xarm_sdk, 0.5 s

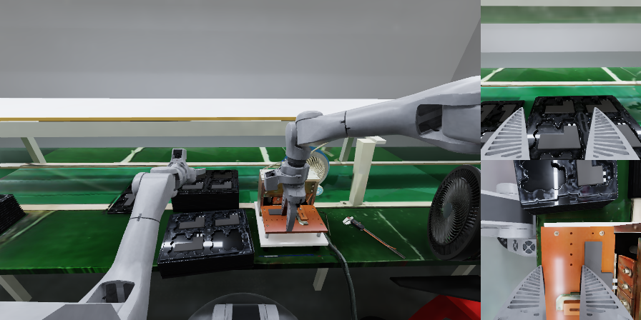R 295 -150 134, 0 0 -100, 100 3 0, 68. L 520 249 212, 91 3 -42, 3 -100 -1, 119. Base. Camera -240 27 657, 89 -1 -46, 0 -100 1
right.set_servo_cartesian([294.9, -149.8, 133.5, 180.0, -0.1, 91.8])
right.set_gripper_position(485)
left.set_servo_cartesian([519.8, 248.6, 211.7, -178.3, -65.0, 0.1])
left.set_gripper_position(844)
base.move(0.0, 0.0, 0.0)

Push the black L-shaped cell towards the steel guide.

right.set_servo_cartesian([288.2, -149.4, 148.9, 180.0, 0.0, 91.9])
right.set_gripper_position(502)
left.set_servo_cartesian([519.9, 248.6, 211.4, -178.3, -65.0, 0.1])
base.move(-0.2, -0.2, 0.0)
